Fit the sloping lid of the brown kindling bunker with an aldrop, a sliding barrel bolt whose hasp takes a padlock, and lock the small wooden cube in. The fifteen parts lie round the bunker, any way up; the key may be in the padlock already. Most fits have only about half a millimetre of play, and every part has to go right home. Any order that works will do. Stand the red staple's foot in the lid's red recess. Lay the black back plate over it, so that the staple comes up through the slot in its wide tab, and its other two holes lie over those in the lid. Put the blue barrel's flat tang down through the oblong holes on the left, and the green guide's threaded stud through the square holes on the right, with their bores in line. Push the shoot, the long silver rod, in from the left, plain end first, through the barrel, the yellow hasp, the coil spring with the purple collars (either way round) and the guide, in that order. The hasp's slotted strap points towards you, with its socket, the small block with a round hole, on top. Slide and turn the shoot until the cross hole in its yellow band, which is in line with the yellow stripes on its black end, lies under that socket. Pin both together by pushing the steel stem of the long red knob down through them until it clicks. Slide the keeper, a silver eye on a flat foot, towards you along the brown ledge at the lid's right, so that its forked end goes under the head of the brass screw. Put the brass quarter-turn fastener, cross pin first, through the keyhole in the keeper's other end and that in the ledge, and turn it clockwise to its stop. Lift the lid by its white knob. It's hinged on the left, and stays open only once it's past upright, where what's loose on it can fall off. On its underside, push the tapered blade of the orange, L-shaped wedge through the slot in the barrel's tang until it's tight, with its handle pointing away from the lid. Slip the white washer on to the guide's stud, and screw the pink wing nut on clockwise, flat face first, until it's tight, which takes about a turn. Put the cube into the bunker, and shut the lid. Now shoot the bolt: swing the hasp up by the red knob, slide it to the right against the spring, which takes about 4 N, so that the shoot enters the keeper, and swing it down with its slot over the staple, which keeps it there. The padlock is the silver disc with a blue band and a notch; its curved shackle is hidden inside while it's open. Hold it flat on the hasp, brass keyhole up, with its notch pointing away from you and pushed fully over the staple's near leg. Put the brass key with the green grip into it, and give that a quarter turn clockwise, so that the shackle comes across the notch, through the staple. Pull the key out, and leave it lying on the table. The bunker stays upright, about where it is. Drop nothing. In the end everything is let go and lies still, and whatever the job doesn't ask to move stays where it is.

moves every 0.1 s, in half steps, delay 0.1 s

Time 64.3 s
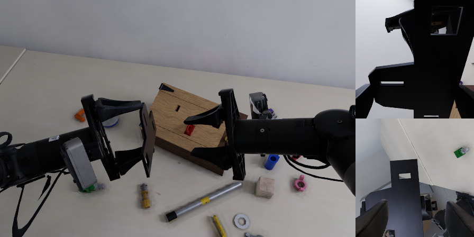C553 R503600310410536525519584450056 L485598314596496529517589458086

R449454407514484519500 L487504488
R453478445509490514500 L494506499
R456498477504494507500 L493508504
R471506498 L495508503
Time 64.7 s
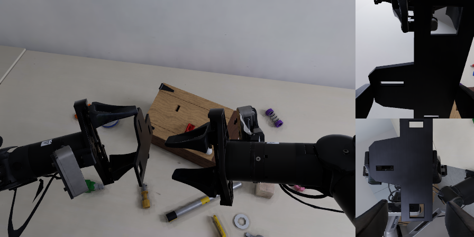C553 R495594298405527519516589457056 L484598313596496527515590460086

R485508505 L494508501
R493510508 L496506501
R495510507 L496504501
R495510507
